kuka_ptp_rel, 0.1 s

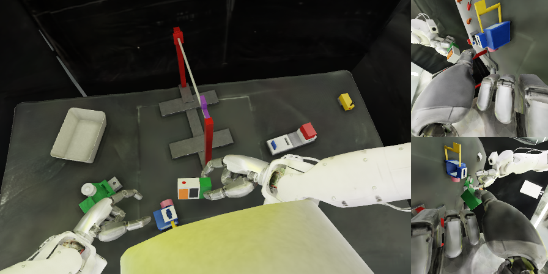R joints 115 -42 -55 123 -24 -32 0, 324 3 169, -24 80 -55, -88 6 46, 25, tips -49 -79 197, -46 -113 198, -27 -77 97, -7 -79 92, 11 -86 82. L joints 99 -75 -58 117 -43 -30 8, 314 175 92, 3 -82 -56, 86 31 -40, 62, tips -56 58 198, -56 132 198, -27 78 98, -5 80 94, 13 86 84. Camera 171 32 800, 41 -7 -91, -17 -99 0

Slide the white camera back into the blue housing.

R: PTP_REL {A1 -0.56, A2 0.97, A3 -0.75, A4 -0.86, A5 -1.85, A6 -0.73, A7 0.85}
R: GRIP(0.0)
L: PTP_REL {A1 -0.01, A2 -0.11, A3 -0.80, A4 0.24, A5 -2.85, A6 -1.57, A7 -0.03}
L: GRIP(64.2)
